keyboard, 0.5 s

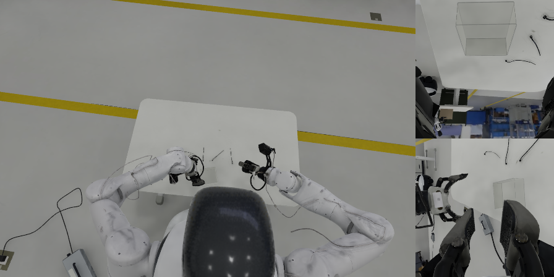R 184 1118 387, -66 54 52, 65 76 3, 28. L -24 1232 381, 37 93 7, -17 0 99, 120. Camera 1359, 2 91 42, 100 -2 0

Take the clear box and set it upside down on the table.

L> a10 r9 s2 i1 l2
